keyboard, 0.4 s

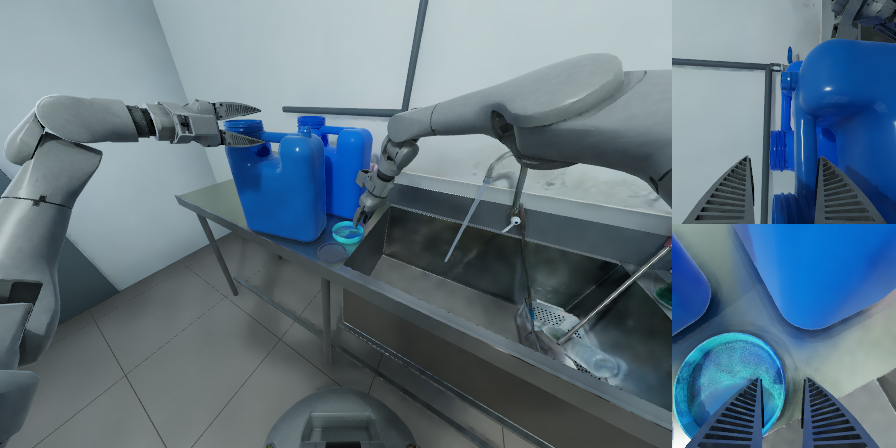R 103 418 651, -21 93 31, 83 1 55, 43. L -232 64 621, 63 10 77, -4 99 -10, 71. Base. Camera 806, 0 55 84, 100 -1 0

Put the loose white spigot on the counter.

R> d3 r22 w2 l1 z19
